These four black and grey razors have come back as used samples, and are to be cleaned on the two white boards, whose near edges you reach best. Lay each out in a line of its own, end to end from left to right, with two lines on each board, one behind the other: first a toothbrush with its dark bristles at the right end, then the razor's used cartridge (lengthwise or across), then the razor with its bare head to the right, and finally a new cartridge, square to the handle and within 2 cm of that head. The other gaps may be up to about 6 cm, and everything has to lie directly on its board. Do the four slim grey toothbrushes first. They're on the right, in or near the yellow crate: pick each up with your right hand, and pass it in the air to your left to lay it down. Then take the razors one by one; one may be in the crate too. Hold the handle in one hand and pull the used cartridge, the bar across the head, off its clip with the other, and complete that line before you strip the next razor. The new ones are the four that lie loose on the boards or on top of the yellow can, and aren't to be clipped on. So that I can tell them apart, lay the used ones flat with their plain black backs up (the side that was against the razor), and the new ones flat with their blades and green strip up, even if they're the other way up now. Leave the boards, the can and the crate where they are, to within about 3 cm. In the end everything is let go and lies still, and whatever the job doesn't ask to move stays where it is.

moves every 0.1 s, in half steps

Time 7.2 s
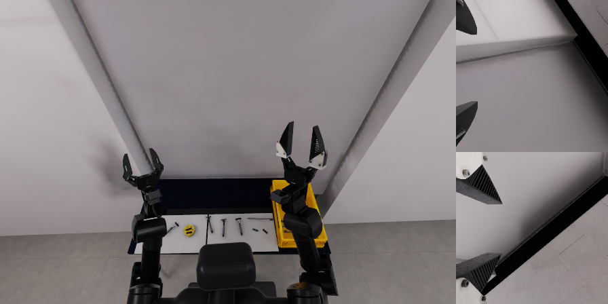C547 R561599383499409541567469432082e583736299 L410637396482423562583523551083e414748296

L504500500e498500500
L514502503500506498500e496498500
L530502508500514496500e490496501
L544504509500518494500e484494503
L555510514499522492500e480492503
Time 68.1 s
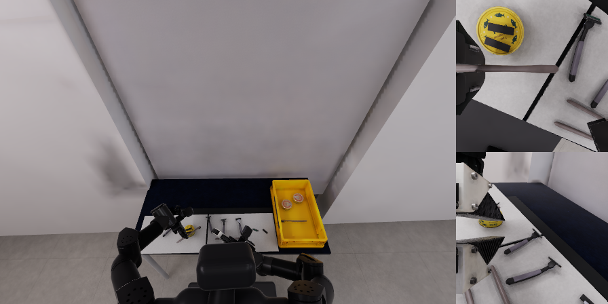C547 R471820386440554559555581481027e582735301 L428831381530595493546479414009e398719320

L460508495508510506492
L464508496508510504492
L446510501511514509492
L424512495511514513492
L458508495508510506492
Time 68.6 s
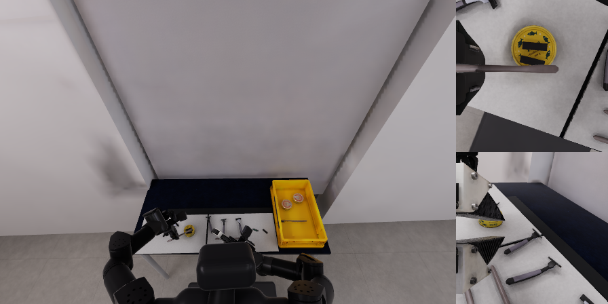C547 R471820386440554559555581481027e582735301 L412833381520598500537492408009e391717315

L460508495508510504492
L444510498511514509492
L424512495513514513492
L456508495508508506492
L460508495506508506492
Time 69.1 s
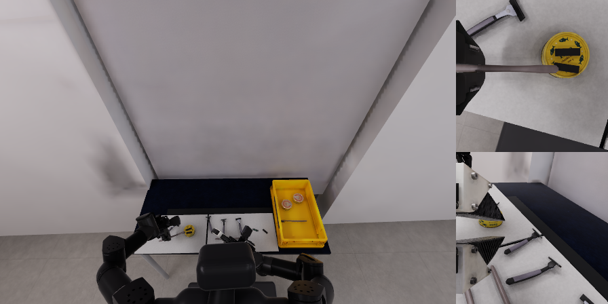C547 R471820386440554559555581481027e582735301 L399835382514599507528503404009e386716311

L444510500511514509492
L422514495513514511492
L448510493508508506492
L456510495506508506492
L442510500511514509492
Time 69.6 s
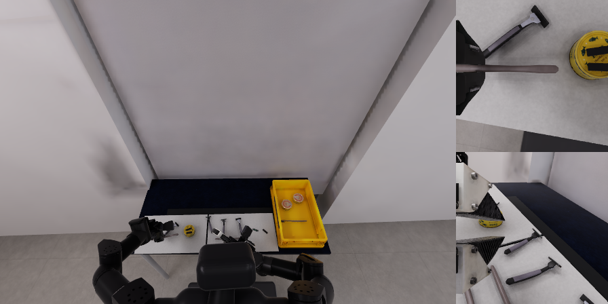C547 R471820386440554559555581481027e582735301 L387837382509599515518513402009e384716308

L424512495513514513492
L448508493505506508492
L456510495506508506492
L444512500511514509492
L424516493511512513492
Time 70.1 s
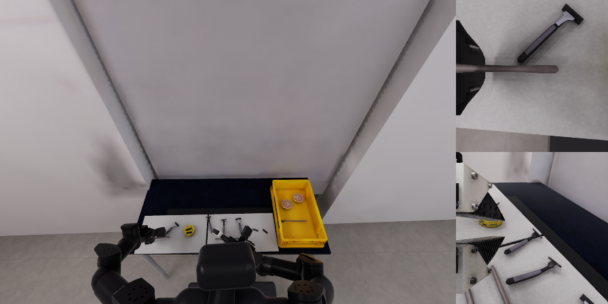C547 R471820386440554559555581481027e582735301 L370839382501597525505525403009e384717306

L454510493506506506492
L484518497502502502492
L494530502502504500492
L496522498500502500515
L488506495500498502515
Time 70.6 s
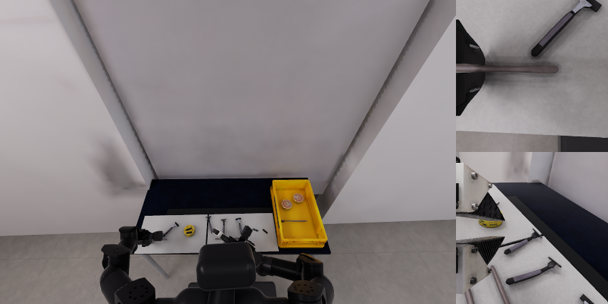C547 R471820386440554559555581481027e582735301 L366844382501596527501527404010e389722308

L492500499500500502512
L500500500500500500505
hold
hold
hold
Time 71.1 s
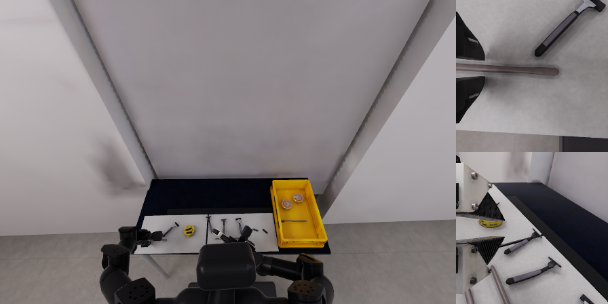C547 R471820386440554559555581481027e582735301 L365844382500596527501527404022e387721307

hold
L501466490
L501462490
L507440488
L519462491
L506482498
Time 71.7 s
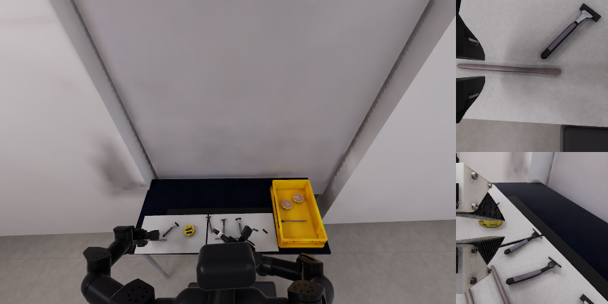C547 R471820386440554559555581481027e582735301 L363834379499596528502528404022e377712301

L512500501
L504500500
hold
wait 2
R517502513498504498500e504498500
R563506544494516494500e514490503
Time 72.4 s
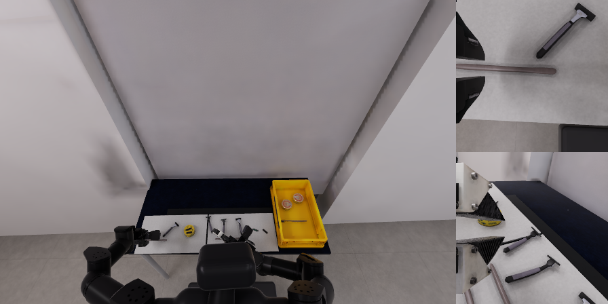C547 R474821388442556559556580478027e583734302 L365834379500596527502527404022e377712301

R627504584491530485500e528480508
R687496614487542479500e541468511
R731478625483550479500e551458513
R757462614479556479500e559450512
R769444591477558481500e562444508
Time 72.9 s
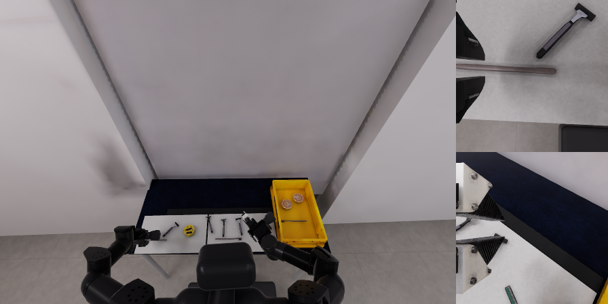C547 R526819411480575563552563442027e593726304 L365834379500596527502527404022e377712301

R755428562477556487500e560442504
R732418535479554491500e558440500
R698416513480548495500e550444497
R652420500482538499500e542452495
R611432495488528501500e532462494
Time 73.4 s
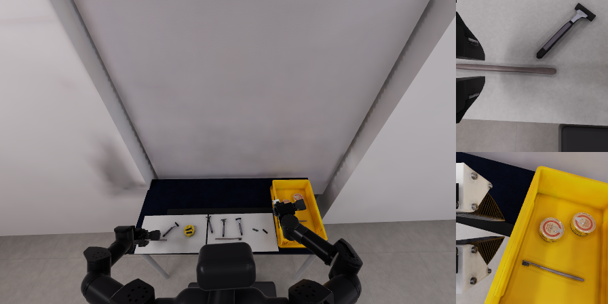C547 R574802415508587548524545414027e605714304 L365834379500596527502527404022e377712301

R564456496494516502500e520476495
R528480498498506502500e510488497
R508494501
hold
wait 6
R506508502500502500500e496504504
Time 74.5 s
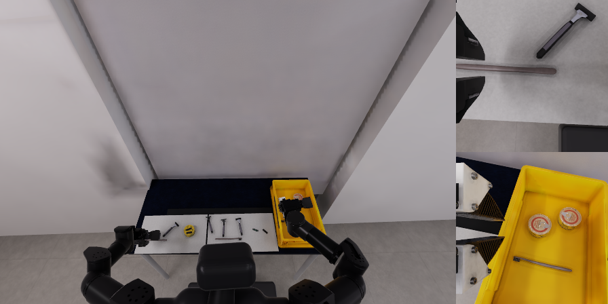C547 R580798414509588546520543412027e607711303 L365834379500596527502527404022e377712301

R520534505498506500500e488512507
R536570504494512502500e475522512
R546602495490518503500e467532514
R553620483488520505500e461536516
R552622473488520505500e459536513
